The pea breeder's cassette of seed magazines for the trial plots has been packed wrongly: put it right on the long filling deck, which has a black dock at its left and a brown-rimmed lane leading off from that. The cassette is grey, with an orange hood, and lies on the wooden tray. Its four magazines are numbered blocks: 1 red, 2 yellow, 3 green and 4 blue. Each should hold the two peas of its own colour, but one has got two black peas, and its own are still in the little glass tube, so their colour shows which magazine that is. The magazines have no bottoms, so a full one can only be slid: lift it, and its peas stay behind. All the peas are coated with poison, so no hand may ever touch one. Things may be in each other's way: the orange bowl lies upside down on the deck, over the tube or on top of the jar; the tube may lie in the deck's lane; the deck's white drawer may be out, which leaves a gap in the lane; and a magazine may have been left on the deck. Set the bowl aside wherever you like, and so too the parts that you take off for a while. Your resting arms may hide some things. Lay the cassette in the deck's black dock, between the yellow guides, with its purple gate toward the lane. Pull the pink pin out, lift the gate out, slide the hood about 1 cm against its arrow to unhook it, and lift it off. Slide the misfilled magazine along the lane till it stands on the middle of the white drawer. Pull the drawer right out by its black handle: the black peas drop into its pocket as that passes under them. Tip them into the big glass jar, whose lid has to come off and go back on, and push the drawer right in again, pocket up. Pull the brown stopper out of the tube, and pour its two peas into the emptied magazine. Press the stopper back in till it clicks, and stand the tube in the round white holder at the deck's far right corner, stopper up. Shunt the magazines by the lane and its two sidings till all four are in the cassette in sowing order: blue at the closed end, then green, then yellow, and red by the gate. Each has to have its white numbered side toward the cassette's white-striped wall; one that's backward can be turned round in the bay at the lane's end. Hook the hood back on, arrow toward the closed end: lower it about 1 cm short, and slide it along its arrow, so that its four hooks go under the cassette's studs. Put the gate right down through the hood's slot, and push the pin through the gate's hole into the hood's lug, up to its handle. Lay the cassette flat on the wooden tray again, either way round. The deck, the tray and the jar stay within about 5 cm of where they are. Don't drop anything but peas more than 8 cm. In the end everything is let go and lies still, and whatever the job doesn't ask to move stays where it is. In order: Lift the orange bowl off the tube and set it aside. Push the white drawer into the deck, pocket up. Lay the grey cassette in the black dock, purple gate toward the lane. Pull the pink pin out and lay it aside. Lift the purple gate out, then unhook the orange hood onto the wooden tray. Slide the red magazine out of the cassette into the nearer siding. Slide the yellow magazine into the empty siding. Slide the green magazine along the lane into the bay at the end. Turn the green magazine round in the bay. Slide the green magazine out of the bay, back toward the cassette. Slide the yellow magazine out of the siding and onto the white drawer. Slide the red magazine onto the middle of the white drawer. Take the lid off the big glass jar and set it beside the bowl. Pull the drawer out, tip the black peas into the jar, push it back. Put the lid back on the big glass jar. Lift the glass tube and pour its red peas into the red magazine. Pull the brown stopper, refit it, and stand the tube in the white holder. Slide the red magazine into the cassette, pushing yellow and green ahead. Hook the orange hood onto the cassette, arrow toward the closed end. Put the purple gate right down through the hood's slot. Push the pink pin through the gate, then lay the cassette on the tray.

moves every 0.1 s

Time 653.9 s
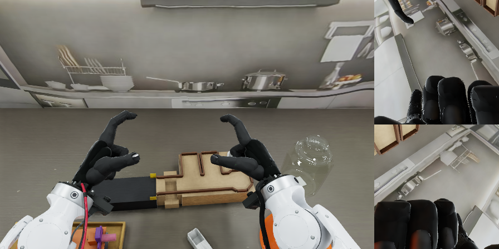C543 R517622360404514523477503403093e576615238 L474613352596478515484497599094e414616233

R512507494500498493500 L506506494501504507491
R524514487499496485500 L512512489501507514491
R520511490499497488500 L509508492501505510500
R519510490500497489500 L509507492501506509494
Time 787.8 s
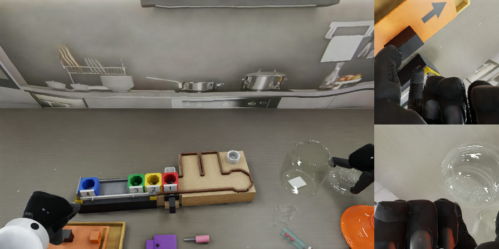C543 R617659372500600500517500402073e600585270 L428652327501600506495494600032e375579240

R487445497501494499500
R477449495501491499500
R473452495501491499500
R474452494501491499500
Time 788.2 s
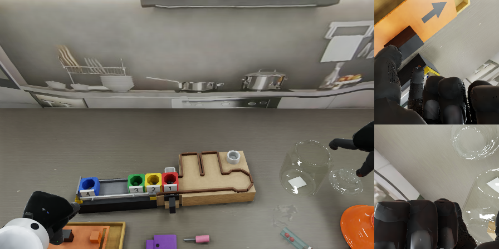C543 R610640371501600501526500403073e609579260 L428652327501600506495494600032e375579240

R471453496501490498500
R468455497501489498500
R466465500501489499500
R468475503501489499500
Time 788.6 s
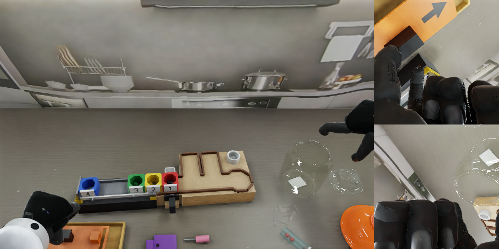C543 R596623369502600501542500409073e612574258 L428652327501600506495494600032e375579240

R468481503501489499500
R465488505501489499500
R463494506501489498500
R461497507501488499500
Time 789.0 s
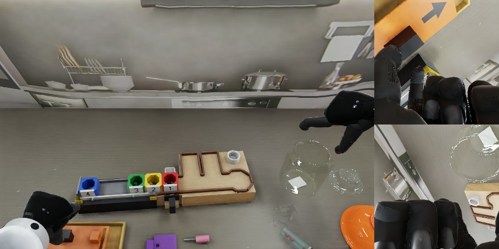C543 R582618371504600503555500417073e610574262 L428652327501600506495494600032e375579240

R476497504501492500500
R477498505501493500500e497495510
R471500506501491499500e495494514
R463500507501488498500
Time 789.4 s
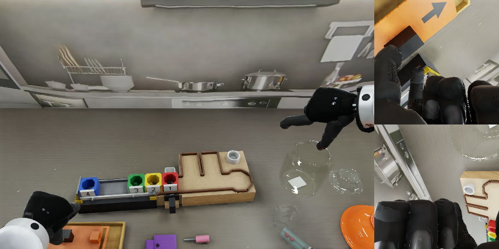C543 R571618373505600505566501425073e608574267 L428652327501600506495494600032e375579240

R477500504501493499500
R476499502501493500500
R470500500501490499500
R460500500501487500500e492494516
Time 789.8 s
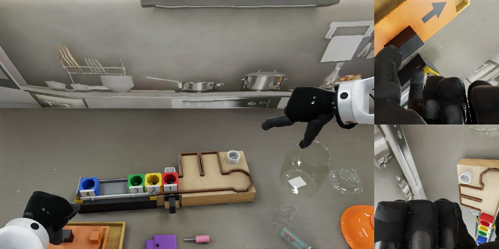C543 R560618373505600507575501434073e605574272 L428652327501600506495494600032e375579240

R476500500500493500500e497491511
R479500497500494499493
R472500494501491498493
R462500491501487499500
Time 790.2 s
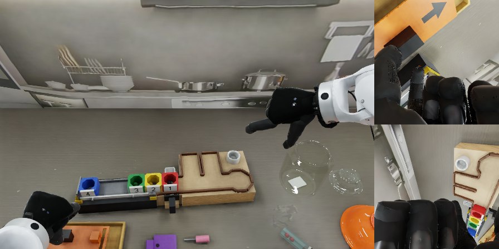C543 R549618372505600508582500443069e603573275 L428652327501600506495494600032e375579240

R476500494501492500500
R478500491501494500492e501492503
R473500486501491499492e502490503
R468501482501489498500
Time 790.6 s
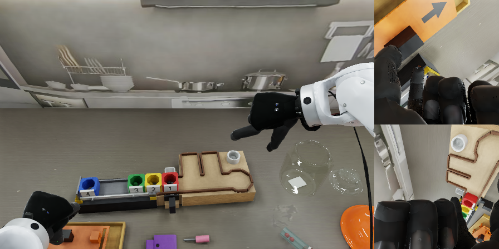C543 R538618367505599510589500454061e602571277 L428652327501600506495494600032e375579240

R480500490501493500500
R479500489501493500492
R474500485501492499492
R466500480501489500500e497494506
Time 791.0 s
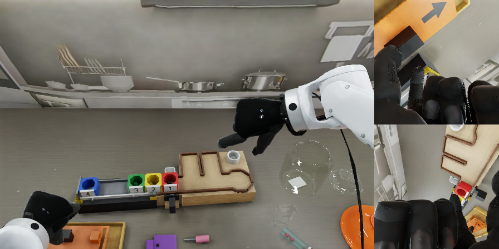C543 R529618362504599512593501464052e601571278 L428652327501600506495494600032e375579240

R479501488501493500500e499491505
R480502489501494499493
R474503485501491499493
R466504481501489500500
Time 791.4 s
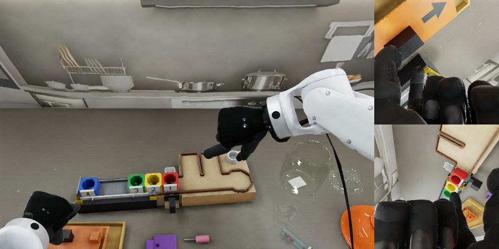C543 R519619356503599513597500474045e600569280 L428652327501600506495494600032e375579240

R479503488501493500500
R480508490501494500495e494496508
R475515489501492500495e491497511
R469518485501490499500
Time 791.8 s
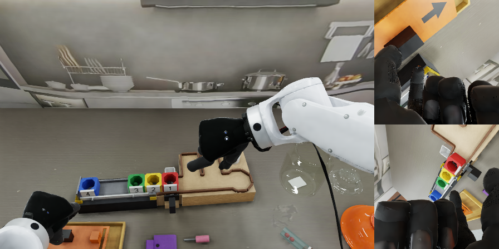C543 R510623351502599515599500485040e597570284 L428652327501600506495494600032e375579240

R473523489501491499500
R476527491500492500500
R478531492500493500500
R479532493500494500500
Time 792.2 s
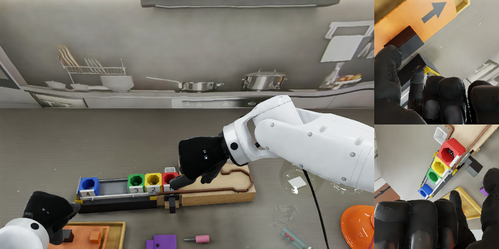C543 R500633348500599517600500496039e590573288 L428652327501600506495494600032e375579240

R481534494500494500500
R483532495500495500500
R489521496499497499500
R491517497500497500500
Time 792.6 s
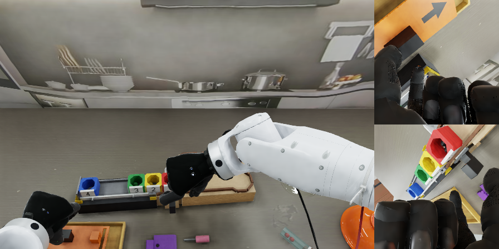C543 R494643347500598517600500502039e584577290 L428652327501600506495494600032e375579240

R491517498501497500500
R492517497500497500500
R492513497
R494511498500498500500
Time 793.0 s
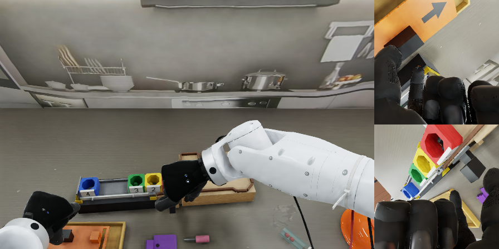C543 R492648346499598518600500506039e581579292 L428652327501600506495494600032e375579240

R495510498
R496508499
R496508498500499500500
R495508498
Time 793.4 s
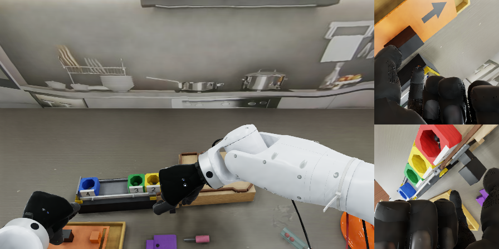C543 R490651346499598518600500507039e579580292 L428652327501600506495494600032e375579240

R495508498500498500500
R497504498
R499502499
hold
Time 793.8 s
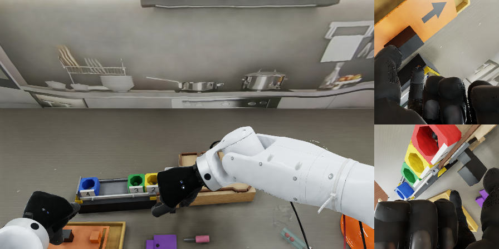C543 R489653346498598518600500508039e577581292 L428652327501600506495494600032e375579240

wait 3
R499508499
R499514500
R500519499
R500519499
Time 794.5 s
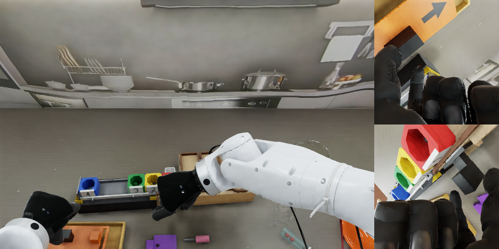C543 R489658346498598518600500509039e575582293 L428652327501600506495494600032e375579240

R500512499499500499463
R500504499499500499463
R500500500500500500492
R500500500500500500492
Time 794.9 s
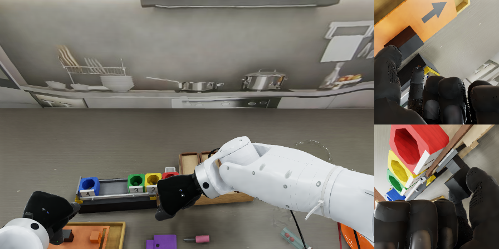C543 R489660346499598517600500509013e574583292 L428652327501600506495494600032e375579240

R500499500500500500492
R500499492
R501500484
R501500479
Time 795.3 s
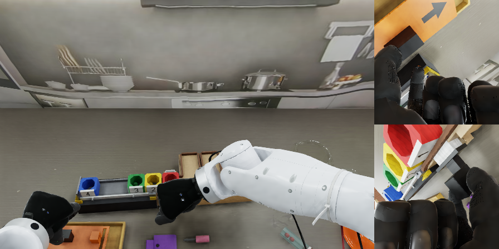C543 R489660342499598518600499509013e576583291 L428652327501600506495494600032e375579240

R502500479
R501500483
R501500488
R501500490
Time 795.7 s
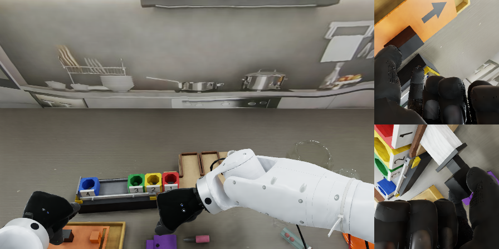C543 R490660336499598518600500509013e580584289 L428652327501600506495494600032e375579240

R501500490
R501500491
R501500491
R501500491
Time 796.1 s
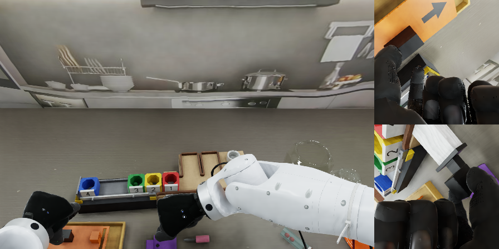C543 R490660333499598518600500509013e583584287 L428652327501600506495494600032e375579240

R501499491
R501499491
R501500491
R501500490
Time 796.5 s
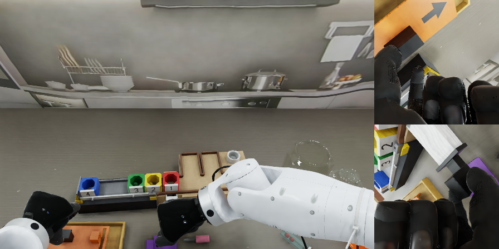C543 R490660330499598518600499509013e585584286 L428652327501600506495494600032e375579240

R500500490
R501500484
R502500479
R502500479
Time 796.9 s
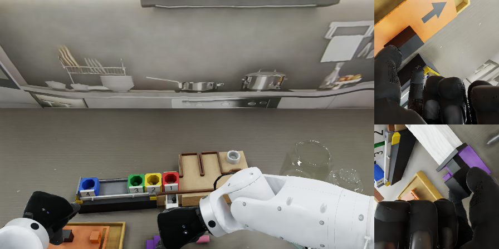C543 R491660324499598518600500509013e588584283 L428652327501600506495494600032e375579240

R501500483
R501499487
R501499490
R501500492
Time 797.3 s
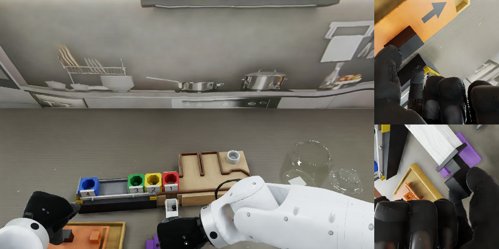C543 R491660319499598518600500509012e590585281 L428652327501600506495494600032e375579240

R501500492
R502500492
R502499492
R501500495
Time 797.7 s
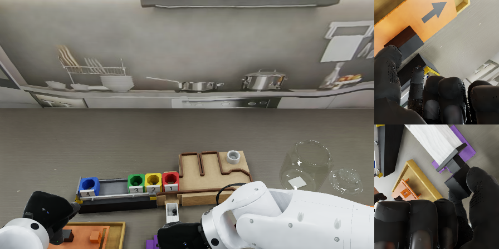C543 R491660316499598518600500509012e591585280 L428652327501600506495494600032e375579240

R500500498
hold
hold
hold
R512482508500507500492
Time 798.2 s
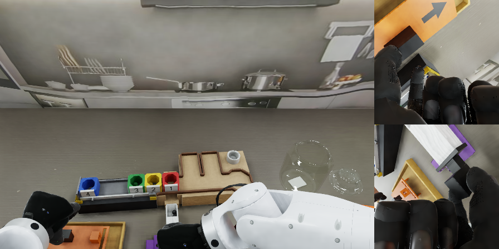C543 R491660316499598517600500509012e591585280 L428652327501600506495494600032e375579240

R523464517499514500492
R528455524500517500492
R527454524500517500492
R527454522500516500492
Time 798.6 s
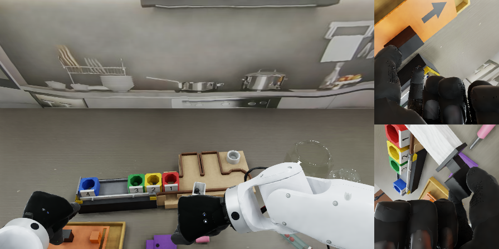C543 R503643324503599514598499482012e602577273 L428652327501600506495494600032e375579240

R527454523500516500492
R527455523500517500492
R527457524500517500492
R526465525501517501492
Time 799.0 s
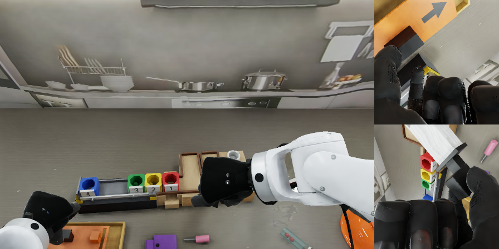C543 R514626333506599510591499458012e608571268 L428652327501600506495494600032e375579240

R525471526501518501492
R524479524500518500492
R523483525500518501492
R522489524500518501492
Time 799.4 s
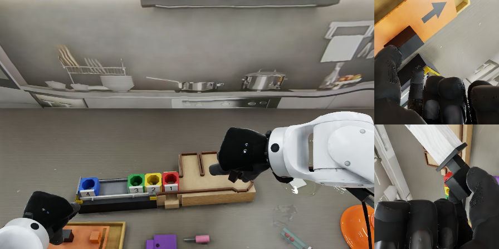C543 R523619343507599507577499436012e610568266 L428652327501600506495494600032e375579240

R522492525500518501492
R521495524499518501492
R521497525499518501492e497507502
R519498524500518501492e496508503
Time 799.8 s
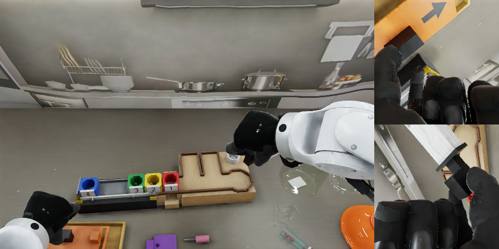C543 R532617352508600504557499418012e610569266 L428652327501600506495494600032e375579240

R518499523499518502492
R518499523499518502492
R518498524500518501492
R517498524499518501492
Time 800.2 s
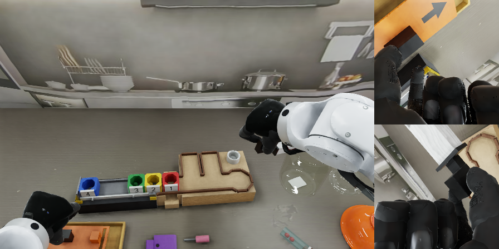C543 R540617362506600501532498405012e608571269 L428652327501600506495494600032e375579240

R515498524499518502492
R514497525500518502492
R513498524500517502492
R511498525500517502492
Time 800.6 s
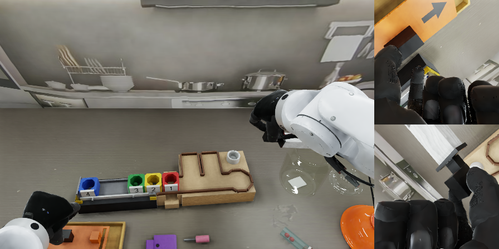C543 R547618371503600498506498400012e604573274 L428652327501600506495494600032e375579240

R511497525500518502492
R505497515500511501492
R503497514501509501492
R504498516501511501492
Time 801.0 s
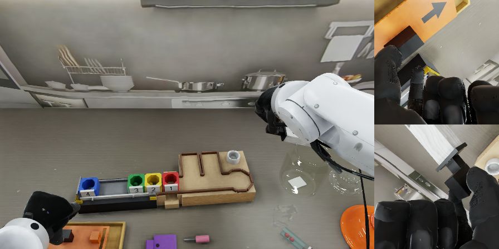C543 R549617378501600497488498401012e599574279 L428652327501600506495494600032e375579240

R504498515500510501492
R502498509500506500492
R502497509501505500492
R501498509501506501492
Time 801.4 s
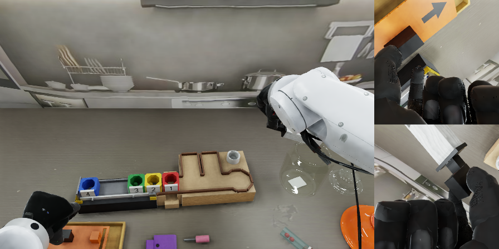C543 R551617382500600497477498403012e595575283 L428652327501600506495494600032e375579240

R501499509500506501492
R501499508500505500492
R502498509500505500492
R501498508500506500492
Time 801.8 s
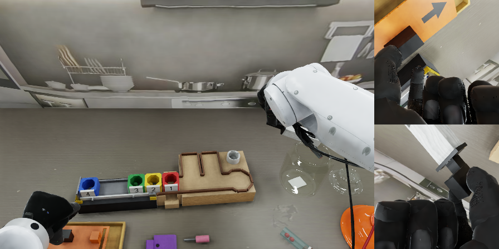C543 R552617385499600497469497405012e592575285 L428652327501600506495494600032e375579240

R500498506501504500492
R499498503
hold
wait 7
R504494499502500508492
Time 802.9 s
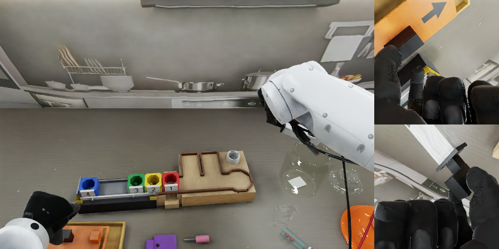C543 R551616386497600498468497405012e592575285 L428652327501600506495494600032e375579240

R508489497504499515492
R516486496505500517492
R514487495505500517492
R513487495505500516492
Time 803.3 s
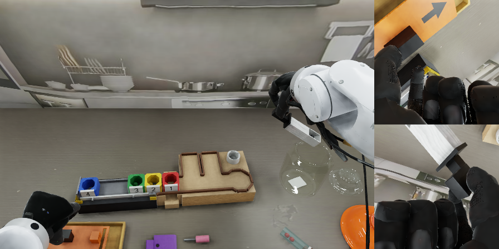C543 R555610385472596505470496405012e600576277 L428652327501600506495494600032e375579240

R514487495505500516492
R514487495505500517492
R514487495505500517492
R514488495505500517492
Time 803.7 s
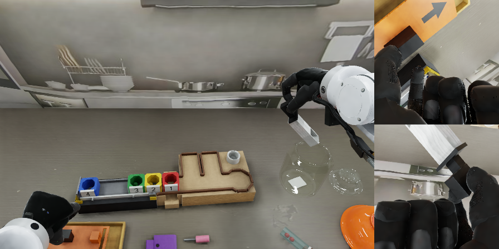C543 R559604383449585512472496404012e605577268 L428652327501600506495494600032e375579240

R515489495505500516492
R517494494505500516492
R519499494505500516492
R522504493505501516492
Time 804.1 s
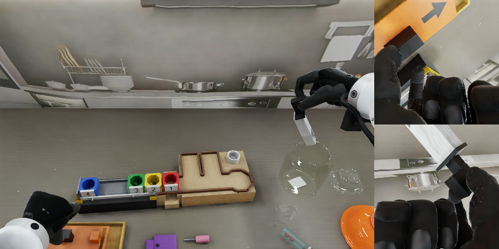C543 R565601381429568518473498404012e609578260 L428652327501600506495494600032e375579240

R522505492505501516492
R522507492505501516492
R522507492505501517492
R523509492504500517492
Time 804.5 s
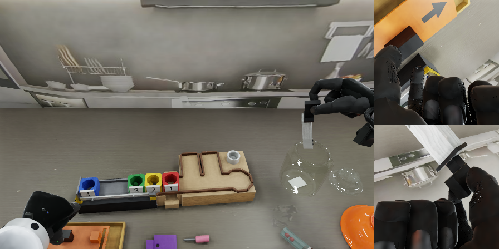C543 R572602378414546523474499403012e611580253 L428652327501600506495494600032e375579240

R524511492504500516492
R524511493505501516492
R522511492505501517492e492517493
R521511492505501517492e490518496
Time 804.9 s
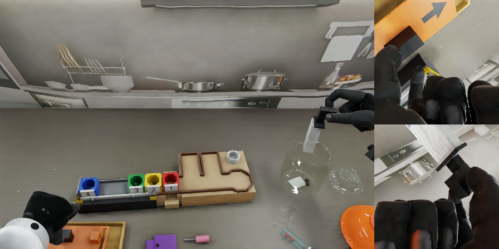C543 R581605375406522525474501403012e609585251 L428652327501600506495494600032e375579240

R522511493505501517492
R520510494505501515492
R517509495504501513492
R513508495503500511492
